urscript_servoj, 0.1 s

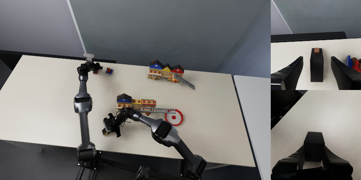R joints 66 140 -106 49 51 -90, 172 223 25, -33 55 -77, 87 50 -1, 31. L joints 10 151 -140 -26 40 31, 661 423 75, 74 -3 -68, -5 -100 0, 57. Camera -120 43 1056, 51 3 -86, 10 -99 3
servoj([1.1439, 2.4416, -1.8467, 0.8486, 0.8951, -1.5628]) # right
rq_move(173) # right
servoj([0.1784, 2.6406, -2.4355, -0.4569, 0.6976, 0.5333]) # left
rq_move(106) # left

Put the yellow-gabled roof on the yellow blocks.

servoj([1.1109, 2.2398, -1.6789, 0.8405, 0.9104, -1.5535]) # right
rq_move(202) # right
rq_move(108) # left
